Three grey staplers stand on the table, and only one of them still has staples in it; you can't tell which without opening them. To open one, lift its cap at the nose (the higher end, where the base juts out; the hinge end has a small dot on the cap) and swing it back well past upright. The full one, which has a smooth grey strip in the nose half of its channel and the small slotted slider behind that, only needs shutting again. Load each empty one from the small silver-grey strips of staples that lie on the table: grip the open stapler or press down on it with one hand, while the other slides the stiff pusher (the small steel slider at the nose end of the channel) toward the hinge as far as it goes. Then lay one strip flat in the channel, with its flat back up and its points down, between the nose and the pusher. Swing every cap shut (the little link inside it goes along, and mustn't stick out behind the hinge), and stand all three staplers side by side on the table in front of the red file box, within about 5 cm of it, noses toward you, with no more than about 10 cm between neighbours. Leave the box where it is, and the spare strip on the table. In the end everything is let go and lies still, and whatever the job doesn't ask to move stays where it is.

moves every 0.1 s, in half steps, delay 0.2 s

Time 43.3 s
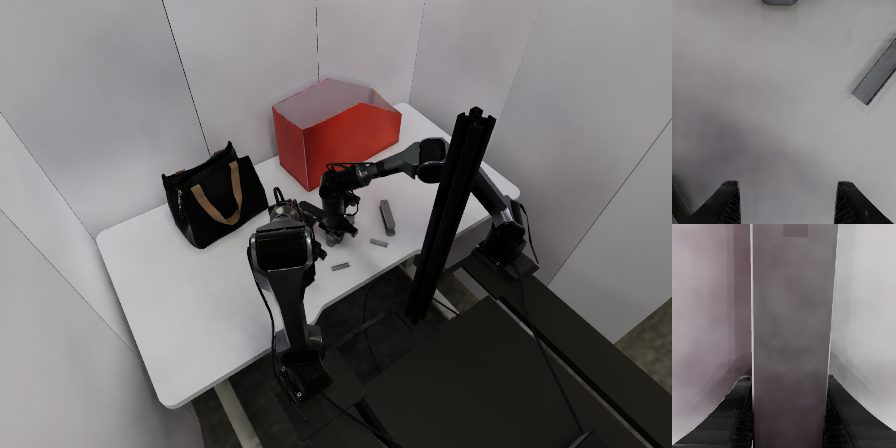C551 R503750437504600503581499441027 L485731409514597519581500441039

R509500501
R504500500
hold
hold
R503474507
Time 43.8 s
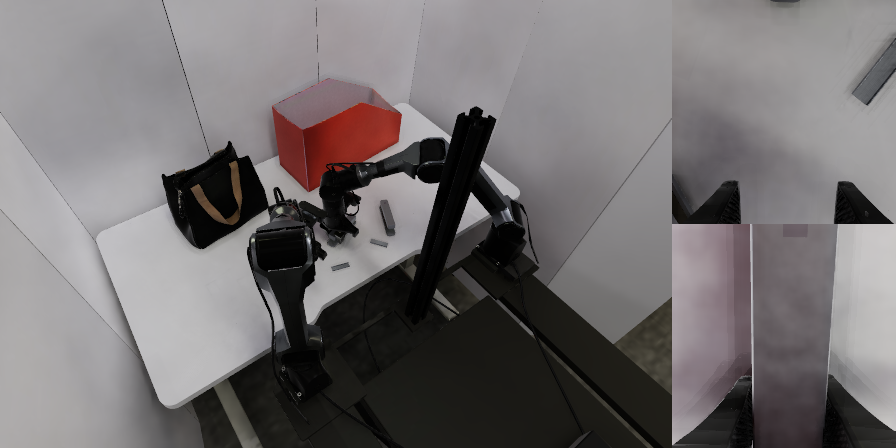C551 R504750437505600503580497440027 L485731409514597519581500441039

R505448510500496500490
R517444532499480502490
R520442555499466509490
R521454575500456512490
R521466582499452513490
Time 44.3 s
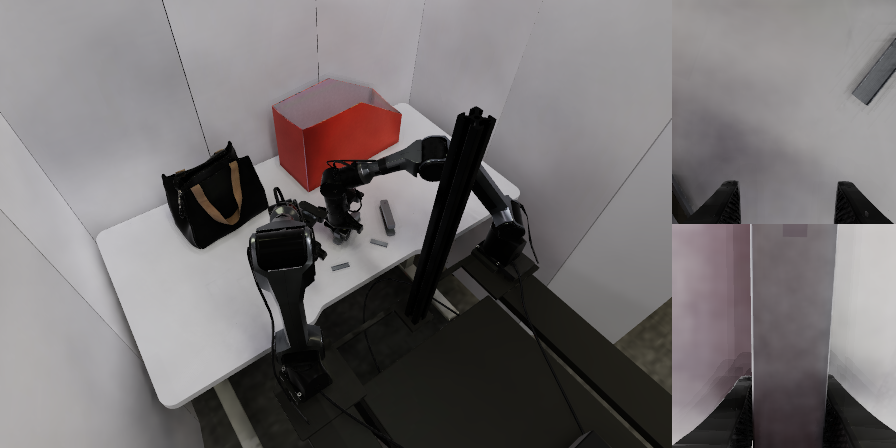C551 R509747438511599502583492445027 L485731409514597519581500441039

R517474585500450514490
R515476585501450517490
R515476585501450517490
R514476587503448518490
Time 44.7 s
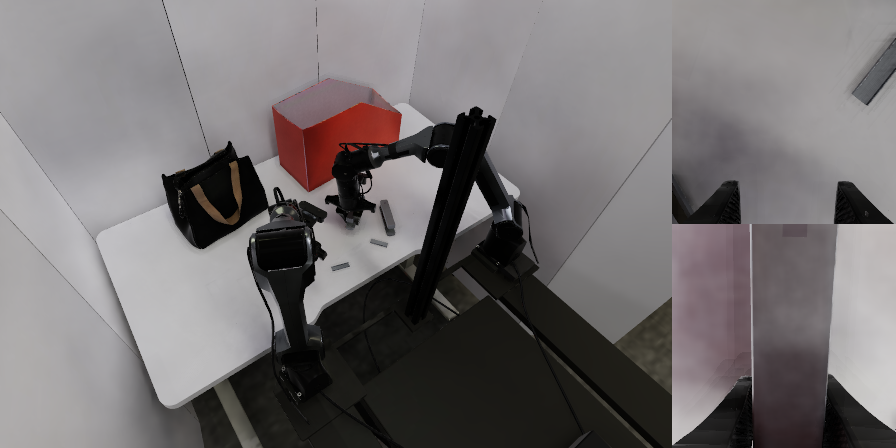C551 R518744450512599501594489467027 L485731409514597519581500441039

R514474587504448517490
R514474587504448517490
R514474590504450517490
R516474591505450518490
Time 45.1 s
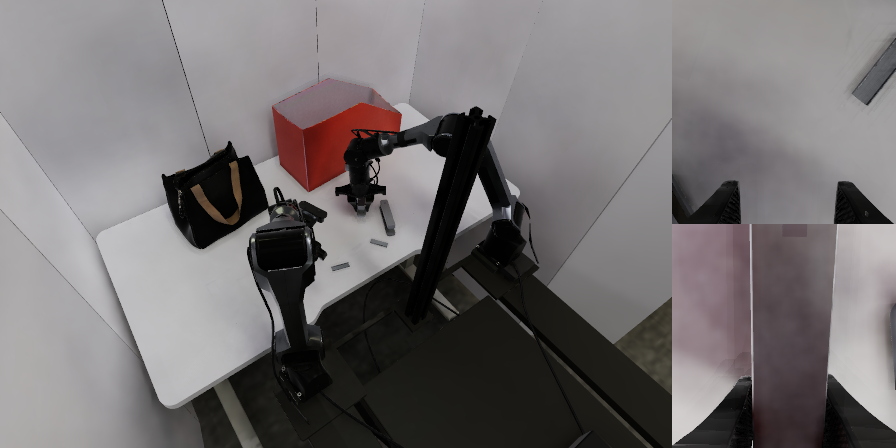C551 R524745461510600500599490490027 L485731409514597519581500441039

R516476591505450518490
R515476592505450518490
R515474592508450517490
R515474592508450517490
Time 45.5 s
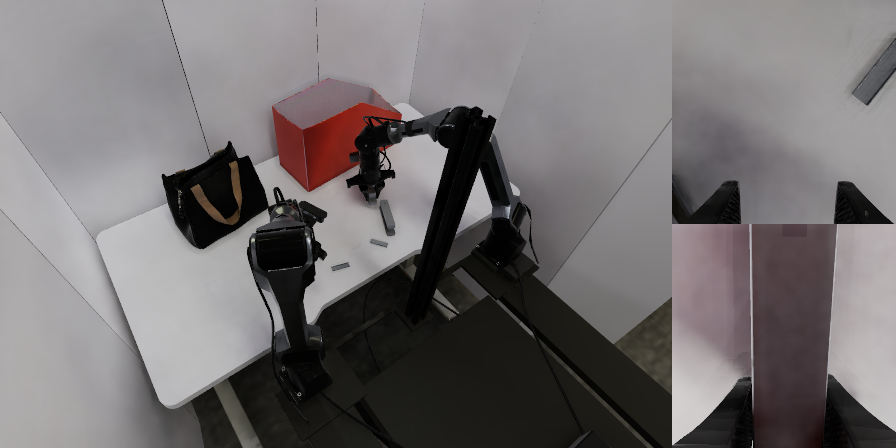C551 R532744473509600499598491517027 L485731409514597519581500441039

R511474590508452517490
R505474586510456518490
R492474568510470518490
R486484560510474518490
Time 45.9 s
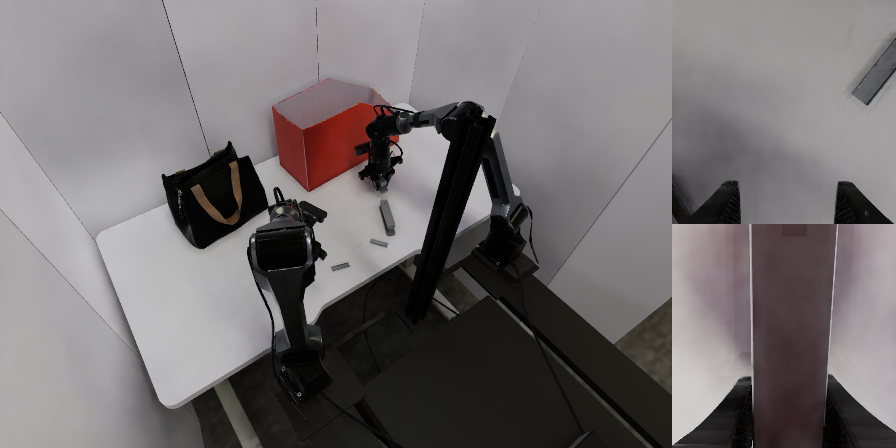C551 R541744486508600498589494545027 L485731409514597519581500441039

R483494553508478517490
R479494548509480515490
R476498542511488516490
R472498537511494516490
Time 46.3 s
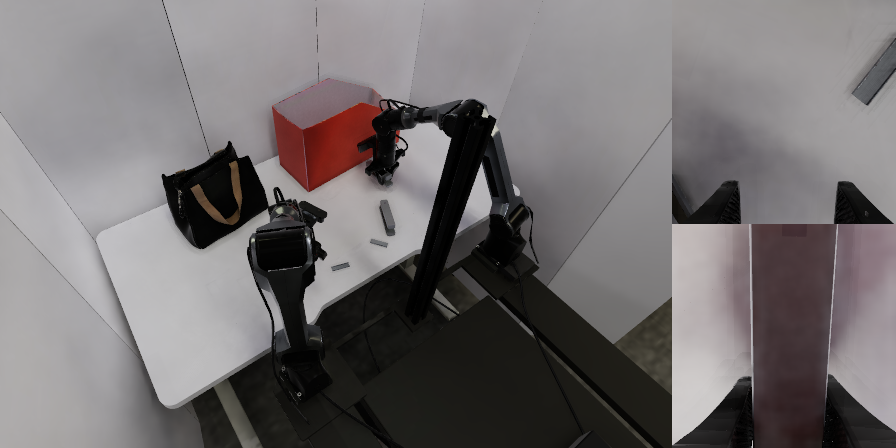C551 R544745491506600497582496557027 L485731409514597519581500441039

R470498533511498516490
R472496529509500515490
R472496525510500514490
R473502523509500513490
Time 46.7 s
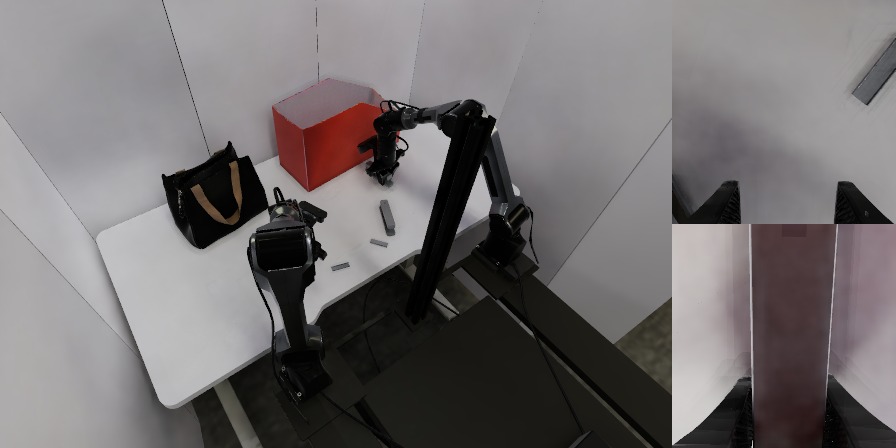C551 R544748494505600498579497561027 L485731409514597519581500441039

R473504523509502513490
R475506520507502511490
R477506518507502511490
R479504518507500511519
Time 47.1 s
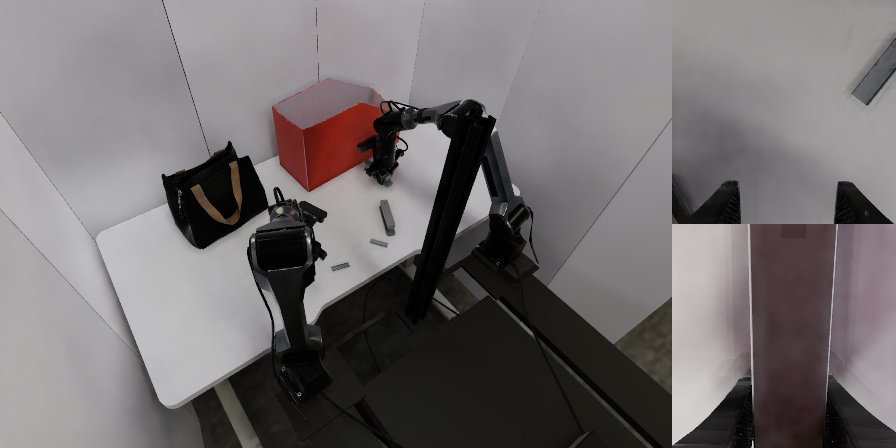C551 R544748494504600499579498561027 L485731409514597519581500441039

R480504516505500510519
R480502516506500509515
R479496518505502510500
R478496517505502510500
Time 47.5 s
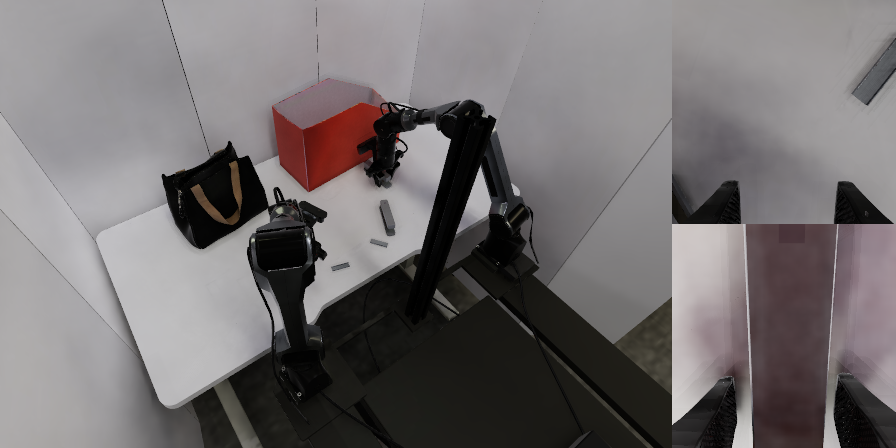C551 R544750495503600499579498561044 L485731409514597519581500441039

R478496517505502510500
R479496515506500509500
R483496513507500507500
R485496512506500506500
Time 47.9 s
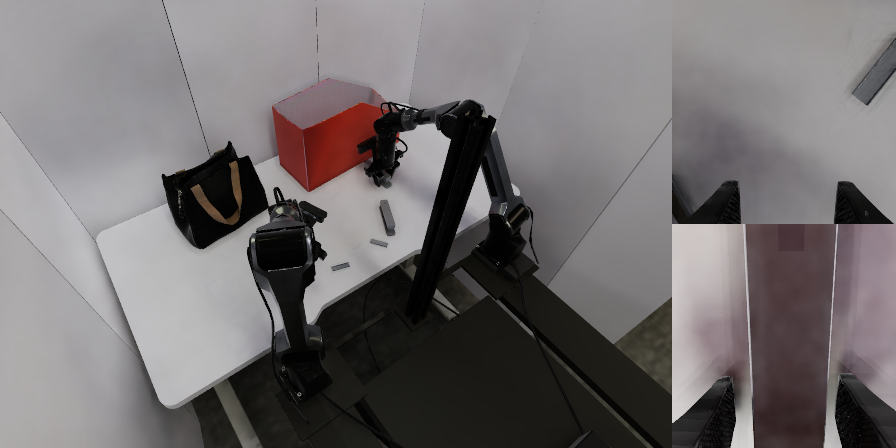C551 R543750495502600499580499561044 L485731409514597519581500441039

R487496509504500505500
R492496505
R496496502
hold
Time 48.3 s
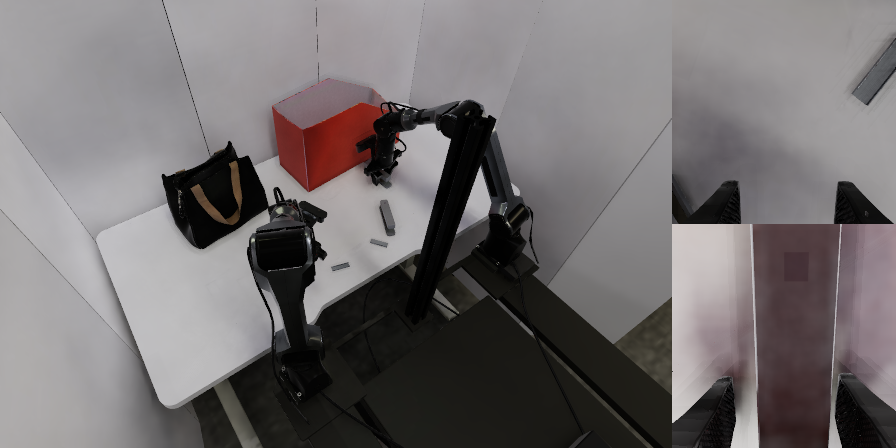C551 R541750497500600502580499560044 L485731409514597519581500441039

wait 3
R501470498
R501444498
R502410485498506499500
R505384473498512499500
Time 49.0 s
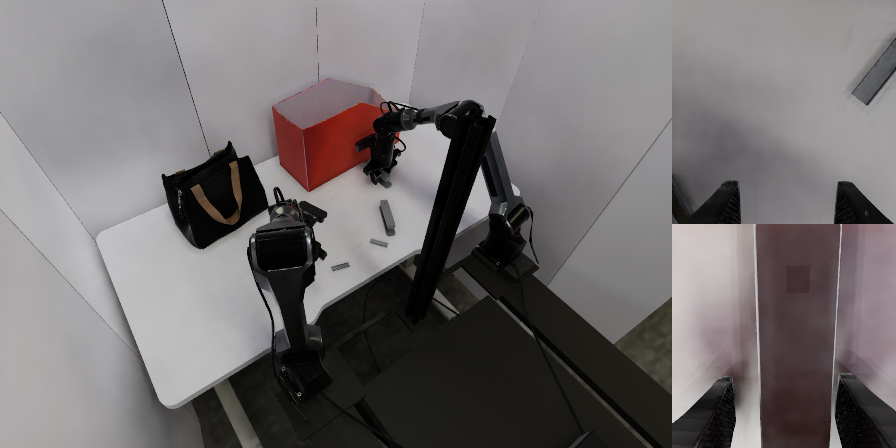C551 R541748497499600502580500560044 L485731409514597519581500441039

R509412444497522498506
R508448420497528498506
R511480408495528497500
R514498403493528496500
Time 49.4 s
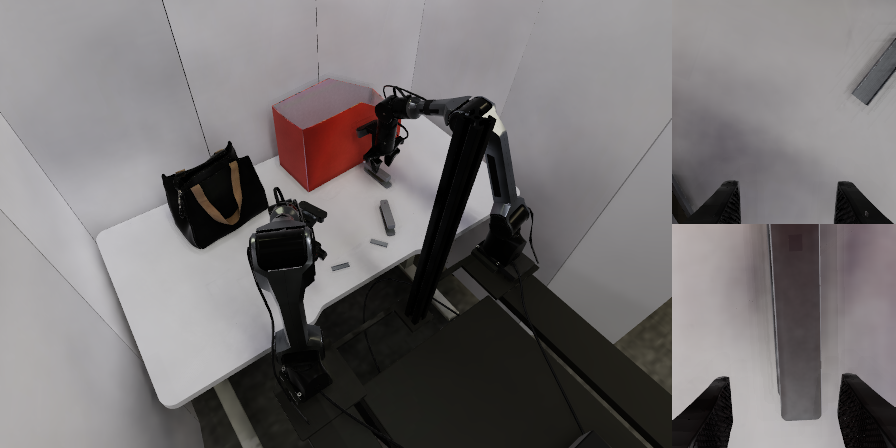C551 R540734494498600503584500555048 L485731409514597519581500441039

R515500405495530497500
R511500412498530499500
R509500411498530499507
R510500414498530499507
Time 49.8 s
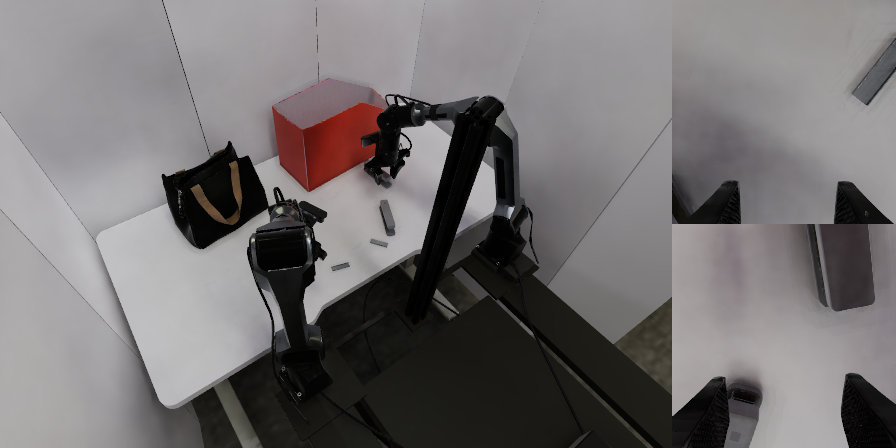C551 R542733478501600500591499542050 L485731409514597519581500441039

R510500417498528499500
R509498442500520500500
R508500450500518500500
R509500456500516500500
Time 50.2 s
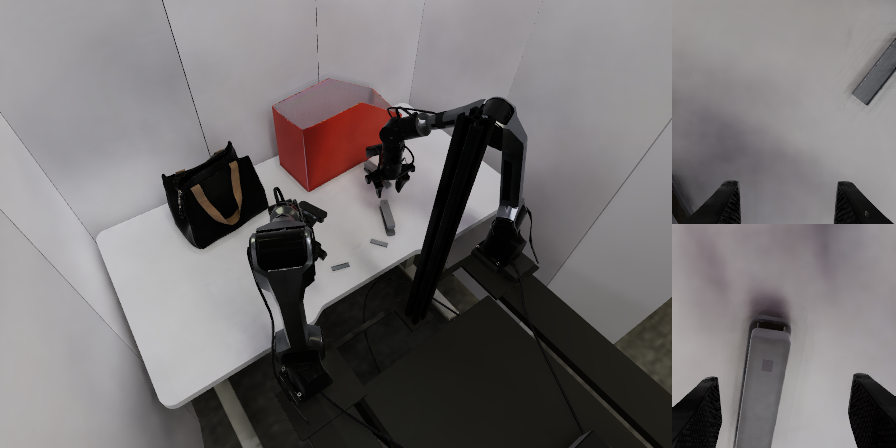C551 R543733465502600499596498528056 L485731409514597519581500441039

R509500456498514499500
R509500460498512499500
R509500468498510499500
R508500472500510500500
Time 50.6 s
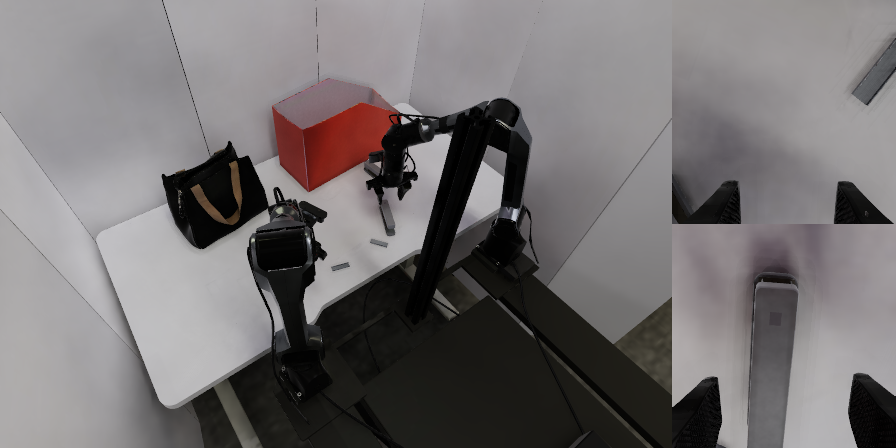C551 R544733458502600499598498520056 L485731409514597519581500441039

R508500477500508500500
R508500477500508500500
R508500477500506500500
R508500479498506499500
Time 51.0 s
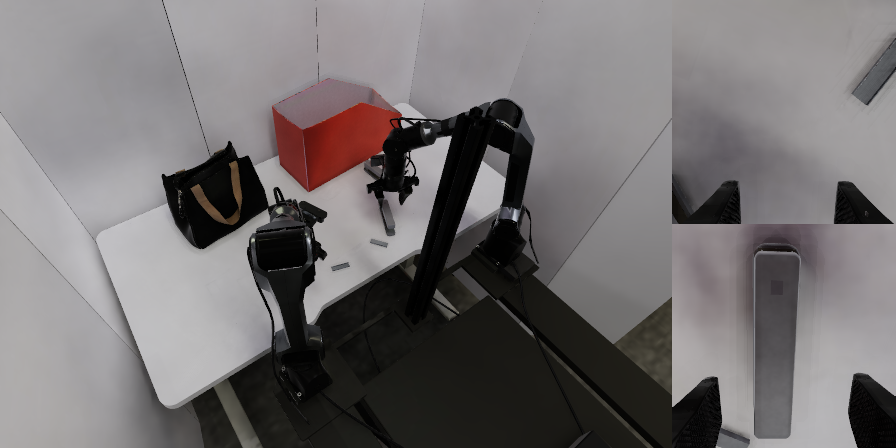C551 R544733454502600499599498516056 L485731409514597519581500441039

R508498484
R508498491
R509498494
R509500494
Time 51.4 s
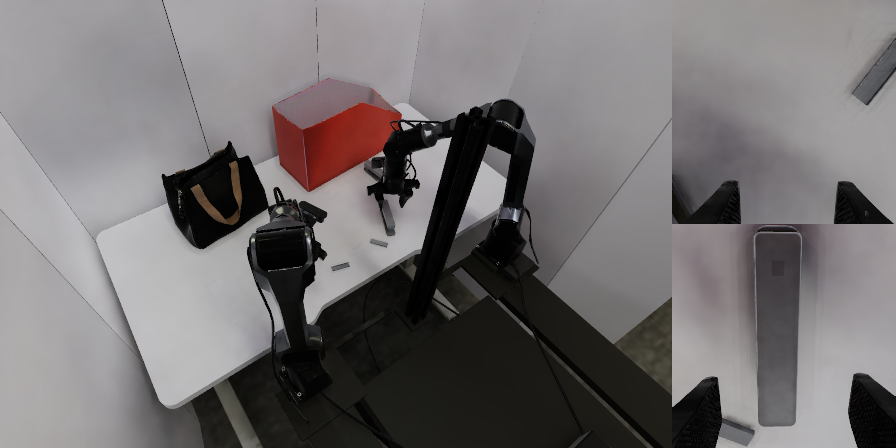C551 R544733452502600499599498514056 L485731409514597519581500441039

R509500494
R509500494
R505500496
hold
hold
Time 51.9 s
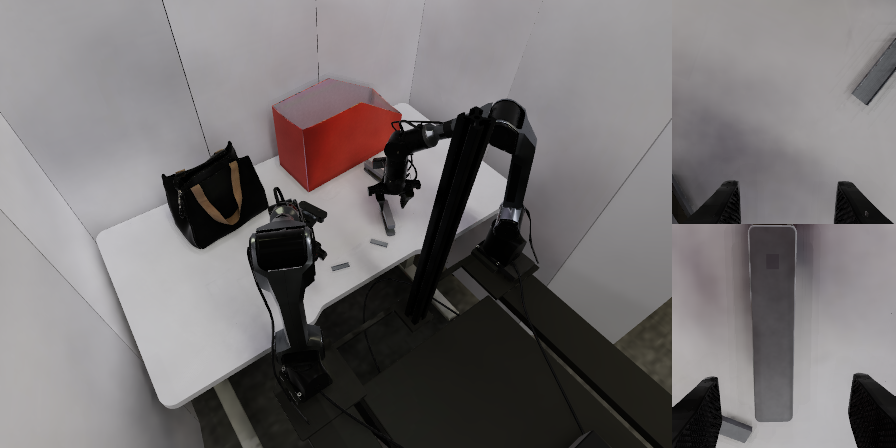C551 R544733452502600498599498513056 L485731409514597519581500441039

hold
R495528504501502498500
R490550508
R489558510
R492558509
R497552508
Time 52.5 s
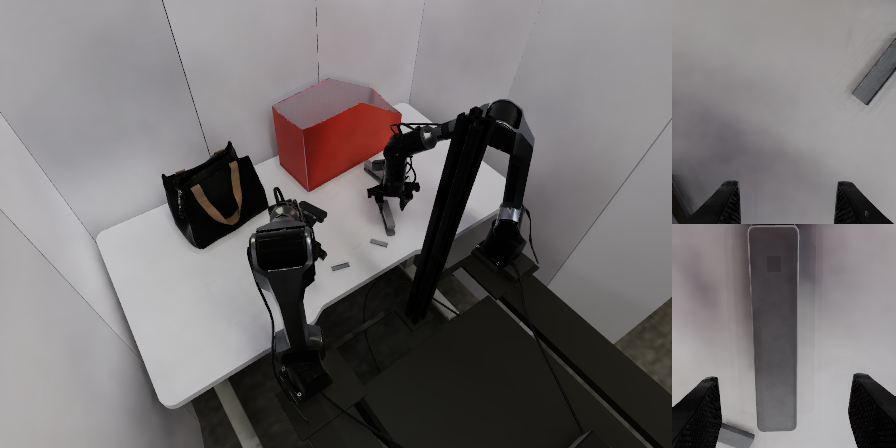C551 R544735451502600498599498512056 L485731409514597519581500441039

R498546506
R501540506501502498500
R501534506
R501530506
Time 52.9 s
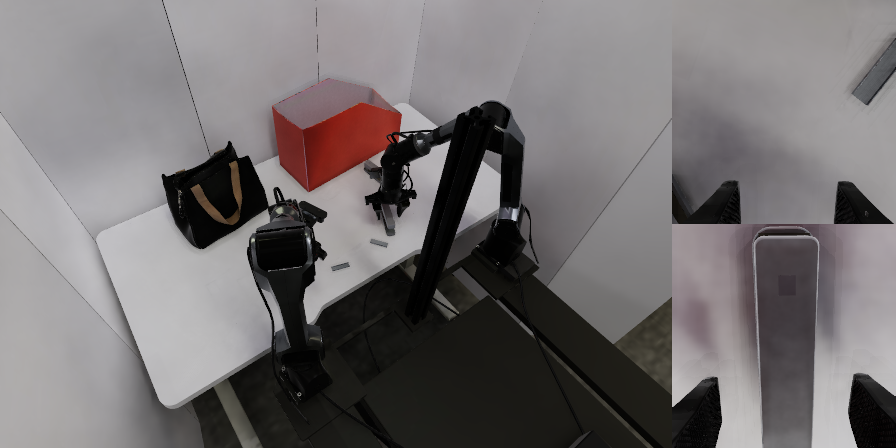C551 R543743452502600498599498512056 L485731409514597519581500441039

R501528506
R502528504
R504526505
R504522505
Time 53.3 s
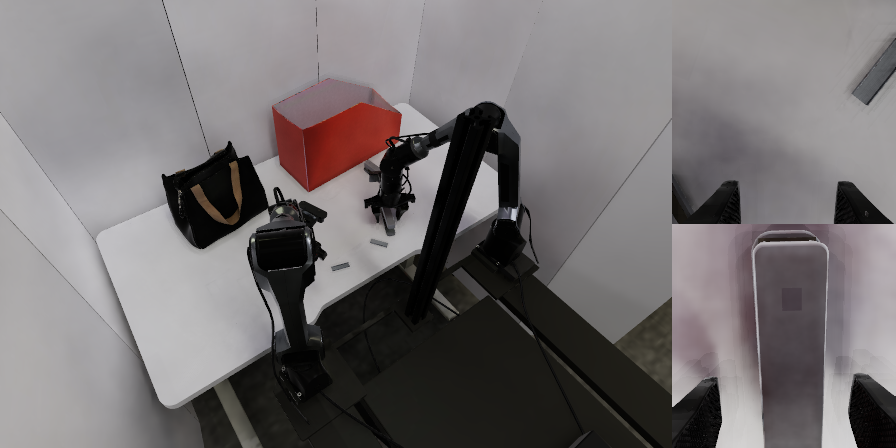C551 R543747452502600498599498510056 L485731409514597519581500441039

R504520505
R504516505501498498484
R504512505501498498484
R504510505502498497492
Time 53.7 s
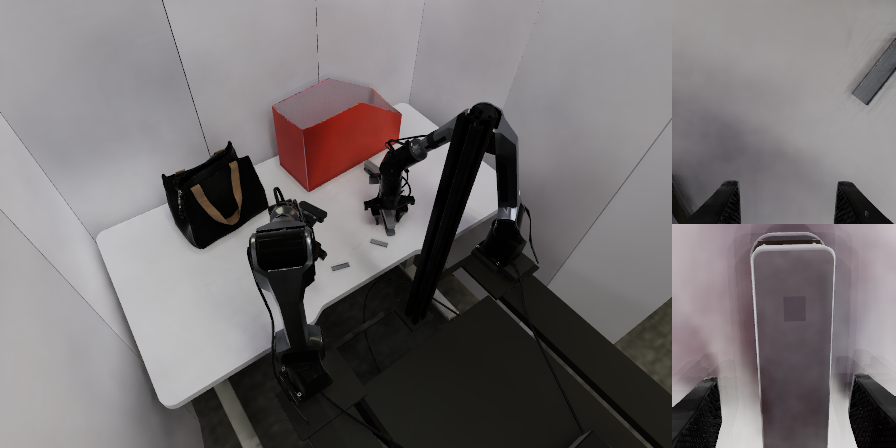C551 R543749452502600498599498510053 L485731409514597519581500441039

R504510505
R504510505
R504508505
R501504503500498500460
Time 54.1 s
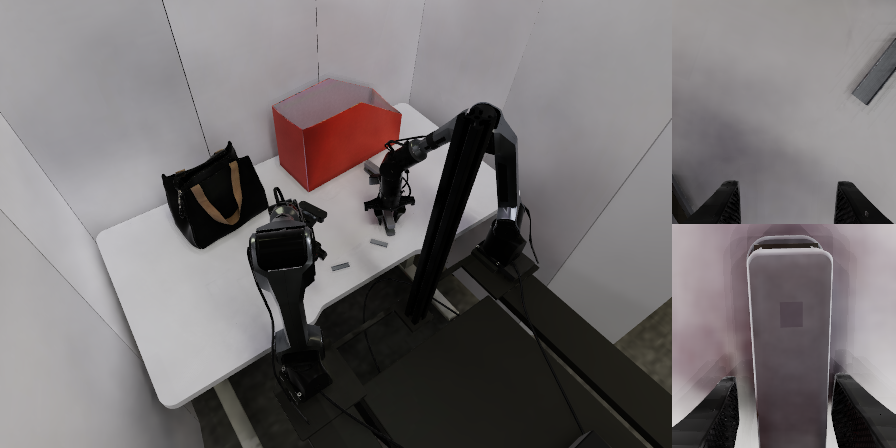C551 R543749452502600499599498510041 L485731409514597519581500441039

R502504501500498500460
R504504500500500500474
R504504500499500497475
R504504500499500497475
